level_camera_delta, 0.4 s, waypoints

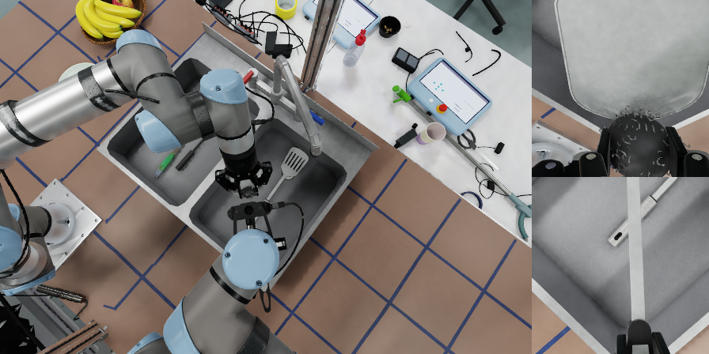R -24 674 -55, -1 100 -3, 99 2 17, 20. L -49 681 83, 9 86 -49, 99 -1 17, 40. Camera 976, -1 98 18, 100 1 0

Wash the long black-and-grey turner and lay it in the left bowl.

R503499500498502528480 L486469502506494479460
